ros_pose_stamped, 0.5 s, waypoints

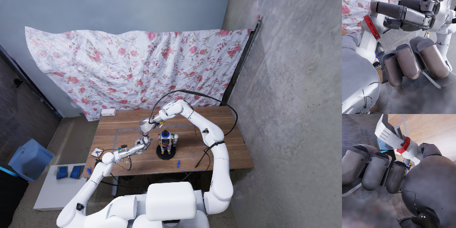R 521 166 361, 48 31 -82, 32 -93 -16, 25, tips -44 -138 235, -45 -175 240, -20 -140 138, -1 -142 133, 16 -149 128. L 481 164 321, 97 -21 10, -24 -90 38, 27, tips -84 144 212, -85 186 218, -43 152 124, -25 150 119, -8 162 111. Camera -118 13 1284, 65 -4 -76, -6 -100 1
right_pose: {position: {x: 0.5206, y: 0.1655, z: 0.3612}, orientation: {x: -0.945, y: -0.134, z: -0.273, w: 0.125}}
right_gripper: {position: 0.0254}
right_thumb: {thumb_x: -0.0443, thumb_y: -0.1380, thumb_z: 0.2353}
right_index: {index_x: -0.0451, index_y: -0.1752, index_z: 0.2400}
right_middle: {middle_x: -0.0196, middle_y: -0.1400, middle_z: 0.1380}
right_ring: {ring_x: -0.0009, ring_y: -0.1418, ring_z: 0.1332}
right_little: {little_x: 0.0161, little_y: -0.1493, little_z: 0.1280}
left_pose: {position: {x: 0.4808, y: 0.1639, z: 0.3213}, orientation: {x: 0.668, y: 0.058, z: 0.708, w: 0.221}}
left_gripper: {position: 0.0274}
left_thumb: {thumb_x: -0.0842, thumb_y: 0.1437, thumb_z: 0.2124}
left_index: {index_x: -0.0848, index_y: 0.1858, index_z: 0.2178}
left_middle: {middle_x: -0.0428, middle_y: 0.1524, middle_z: 0.1240}
left_ring: {ring_x: -0.0250, ring_y: 0.1500, ring_z: 0.1186}
left_little: {little_x: -0.0085, little_y: 0.1617, little_z: 0.1114}

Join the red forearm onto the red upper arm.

right_pose: {position: {x: 0.5218, y: 0.1652, z: 0.3620}, orientation: {x: -0.944, y: -0.134, z: -0.276, w: 0.122}}
right_gripper: {position: 0.0316}
right_thumb: {thumb_x: -0.0454, thumb_y: -0.1358, thumb_z: 0.2361}
left_pose: {position: {x: 0.4818, y: 0.1639, z: 0.3236}, orientation: {x: 0.667, y: 0.060, z: 0.709, w: 0.222}}
left_gripper: {position: 0.0000}
left_thumb: {thumb_x: -0.0843, thumb_y: 0.1433, thumb_z: 0.2124}
left_middle: {middle_x: -0.0428, middle_y: 0.1524, middle_z: 0.1241}
